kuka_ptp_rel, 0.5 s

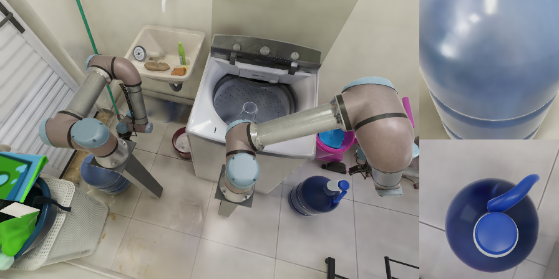R joints 12 -37 91 -143 -91 -97, 275 -926 743, 0 0 -100, -34 94 0, 87. L joints 97 6 104 -170 -67 33, 216 569 388, -51 32 -80, 53 85 1, 87. Camera -240 -242 1788, 43 11 -89, 26 -97 0

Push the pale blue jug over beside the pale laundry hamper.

R: GRIP(87.6)
L: PTP_REL {A1 -1.66, A2 -16.74, A3 9.22, A4 10.36, A5 -1.72, A6 -4.29}
